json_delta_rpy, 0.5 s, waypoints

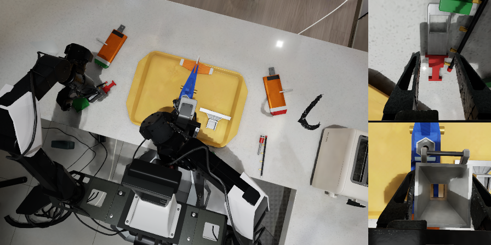R 357 -11 150, 66 0 -75, -3 -100 -2, 50. L 349 333 42, -1 -2 -100, 54 84 -2, 35. Camera 275 -35 810, 8 3 -100, 29 -96 -1

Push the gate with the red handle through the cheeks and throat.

{"right": {"position": {"x": -2.8, "y": 23.5, "z": -11.5}, "rotation": {"roll": -0.8, "pitch": 0.3, "yaw": 0.8}, "grip": 0.08}, "left": {"position": {"x": -0.5, "y": 0.1, "z": -3.7}, "rotation": {"roll": 0.0, "pitch": 0.2, "yaw": 0.0}, "grip": 0.34}}
